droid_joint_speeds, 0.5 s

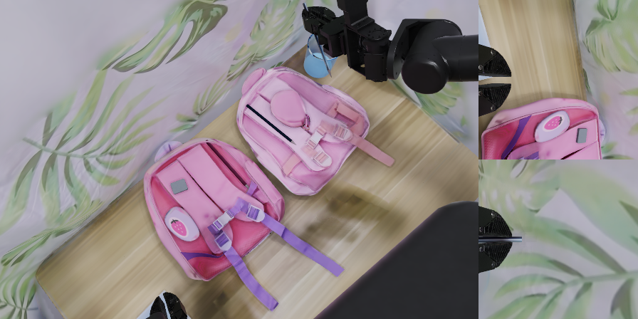R joints 4 -70 33 -101 -75 -8 -35, 480 -478 204, 82 -25 -52, -26 -96 5, 5. L joints 34 50 -24 -131 43 23 35, 255 184 126, 65 -16 -75, -24 -97 0, 8. Camera 177 48 987, 21 -20 -96, -70 -71 0

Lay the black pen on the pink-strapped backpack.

[-0.82, 0.29, 0.23, 0.43, -0.08, 1.56, 0.55, 1.00, 0.00, 0.00, 0.00, 0.00, 0.00, 0.00, 0.00, 0.93]
